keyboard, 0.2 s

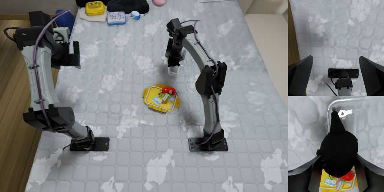R 185 745 640, 10 91 40, 97 0 -26, 56. L -327 576 449, -2 89 46, 100 1 2, 87. Camera 889, 1 89 46, 100 -1 0

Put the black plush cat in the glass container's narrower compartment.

R> d6 w9 x11
